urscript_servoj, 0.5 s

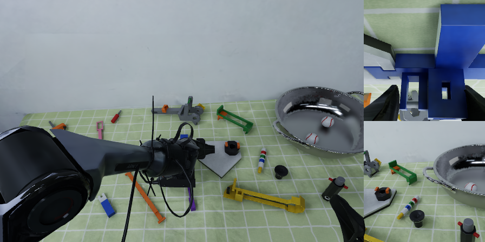R joints 7 -2 1 2 16 3, 180 -269 181, 97 14 -21, 13 -99 -9, 100. L joints -44 121 -71 77 28 72, 421 28 37, 70 -4 -71, 5 100 0, 47. Camera 13 14 547, 71 4 -70, 0 -100 -7
servoj([0.1302, -0.0266, 0.0171, 0.0395, 0.2862, 0.0468]) # right
rq_move(0) # right
servoj([-0.7674, 2.1041, -1.2320, 1.3452, 0.4888, 1.2503]) # left
rq_move(137) # left

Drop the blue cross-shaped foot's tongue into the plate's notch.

servoj([-0.7694, 2.1077, -1.2359, 1.3365, 0.4932, 1.2624]) # left
rq_move(107) # left
